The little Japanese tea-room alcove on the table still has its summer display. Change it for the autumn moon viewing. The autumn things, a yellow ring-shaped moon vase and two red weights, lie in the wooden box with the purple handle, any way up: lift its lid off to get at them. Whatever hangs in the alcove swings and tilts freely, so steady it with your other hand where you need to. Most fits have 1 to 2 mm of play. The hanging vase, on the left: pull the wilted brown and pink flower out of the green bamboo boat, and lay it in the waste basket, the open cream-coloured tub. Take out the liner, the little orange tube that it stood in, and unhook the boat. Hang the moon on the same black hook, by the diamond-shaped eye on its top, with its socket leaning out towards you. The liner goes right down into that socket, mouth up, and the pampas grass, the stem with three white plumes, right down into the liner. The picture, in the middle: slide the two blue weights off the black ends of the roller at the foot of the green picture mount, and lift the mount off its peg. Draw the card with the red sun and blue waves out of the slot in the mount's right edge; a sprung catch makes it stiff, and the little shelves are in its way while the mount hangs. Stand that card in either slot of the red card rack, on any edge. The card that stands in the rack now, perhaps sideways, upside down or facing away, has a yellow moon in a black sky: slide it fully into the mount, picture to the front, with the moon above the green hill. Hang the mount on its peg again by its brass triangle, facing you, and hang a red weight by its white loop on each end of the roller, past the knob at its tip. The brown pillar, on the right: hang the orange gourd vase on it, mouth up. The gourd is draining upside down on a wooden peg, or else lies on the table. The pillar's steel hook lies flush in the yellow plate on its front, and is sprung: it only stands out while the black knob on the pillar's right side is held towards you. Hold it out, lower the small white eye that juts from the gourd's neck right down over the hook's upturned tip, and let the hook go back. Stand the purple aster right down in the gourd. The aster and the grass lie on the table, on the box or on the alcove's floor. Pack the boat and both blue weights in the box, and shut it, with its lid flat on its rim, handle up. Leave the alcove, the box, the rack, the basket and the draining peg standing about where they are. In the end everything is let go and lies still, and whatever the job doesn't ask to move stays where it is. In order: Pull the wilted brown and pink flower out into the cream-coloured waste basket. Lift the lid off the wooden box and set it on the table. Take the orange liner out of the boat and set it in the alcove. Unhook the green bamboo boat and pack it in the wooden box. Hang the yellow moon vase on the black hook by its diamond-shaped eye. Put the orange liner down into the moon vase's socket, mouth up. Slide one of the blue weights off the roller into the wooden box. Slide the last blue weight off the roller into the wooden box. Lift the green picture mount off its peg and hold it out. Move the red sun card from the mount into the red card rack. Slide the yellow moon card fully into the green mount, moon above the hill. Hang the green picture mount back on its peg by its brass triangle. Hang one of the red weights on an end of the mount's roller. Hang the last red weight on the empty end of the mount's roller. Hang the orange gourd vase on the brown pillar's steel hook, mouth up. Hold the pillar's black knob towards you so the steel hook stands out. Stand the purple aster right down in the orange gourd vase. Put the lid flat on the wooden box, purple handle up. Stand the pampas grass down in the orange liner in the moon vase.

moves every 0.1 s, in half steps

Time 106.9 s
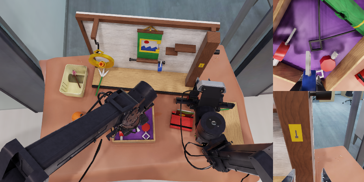C569 R552666323513520597599499487032 L497687294514599500582489556014

L491524482480496503490
L491522482480494503490
L493520480480494503490
L491520480482496503490
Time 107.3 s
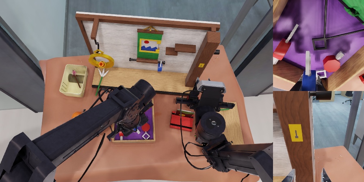C569 R552666323513520597599499487032 L497690293515598491581493559014

L491516484486498503490
L491510488490498503490
L491508490494498504490
L491508490494498506490
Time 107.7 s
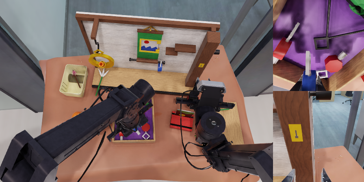C569 R552666323513520597599499487032 L497691292516598489580494559014

L491508490494498506490
L491506490494500506490
L492506492
L496504496
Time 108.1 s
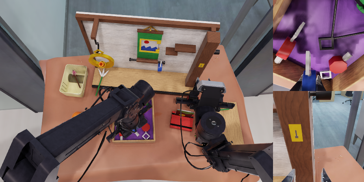C569 R552666323513520597599499487032 L496692291514598487580497559014

hold
hold
hold
hold
L498514500
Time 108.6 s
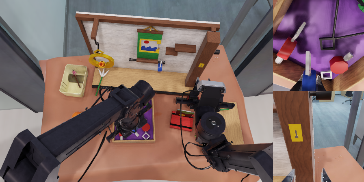C569 R552666323513520597599499487032 L496692291513598486580497559014

L500526500
L500526500
L500522502
L502520502500498498490
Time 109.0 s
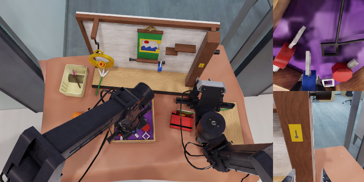C569 R552666323513520597599499487032 L496696291513598486580498560014

L502520502
L502518502
L502516502
L500512500
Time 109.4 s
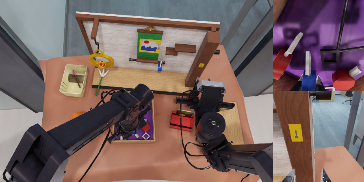C569 R552666323513520597599499487032 L496699291513598486580498560014

L500512500
L502512500
L502510500
L500506498
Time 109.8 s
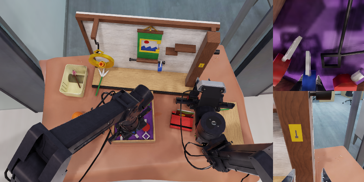C569 R552666323513520597599499487032 L496701291513598486580498560014

hold
hold
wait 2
L502500500500500498514
L502500500500500498507
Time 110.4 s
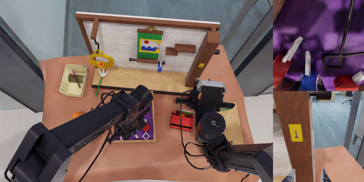C569 R552666323513520597599499487032 L496701291514598486580497560019

hold
hold
hold
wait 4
L500480500
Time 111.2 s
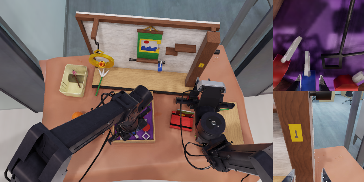C569 R552666323513520597599499487032 L496701291514598486580497560021

L498460500
L500446500
L498444500
L488450491514506505500
